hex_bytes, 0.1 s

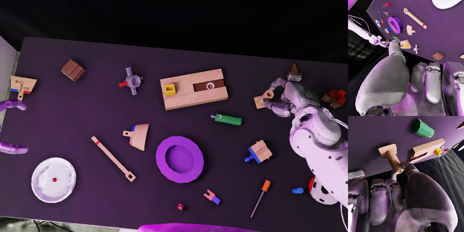R 288 872 296, -42 87 27, -55 -1 -84, 24, tips -45 -80 197, -43 -113 199, -24 -78 97, -4 -79 90, 16 -86 80. L -363 693 143, 53 84 -10, -26 28 92, 98, tips -58 48 196, -61 164 193, -24 82 99, -5 83 92, 16 87 82. Camera 953, 0 97 26, 100 0 0

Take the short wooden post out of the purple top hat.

7E98118057F78017F0FFF800800800800800800800800800800800800800800800800800800800800800000800800800800800800800800800800800800800800800
